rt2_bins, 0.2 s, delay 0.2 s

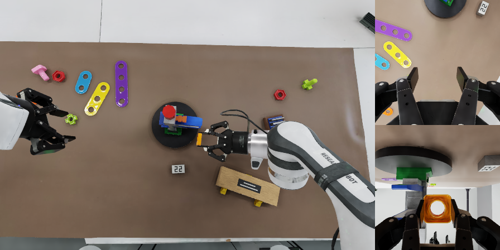R 512 -54 103, 10 90 -42, -99 10 -1, 42. L 528 302 298, 1 -18 -98, -92 -38 6, 66. Camera 459 9 765, 16 -2 -99, 0 -100 2

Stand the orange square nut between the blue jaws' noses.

0 128 128 128 128 128 128 251 128 128 128 128 128 128 62
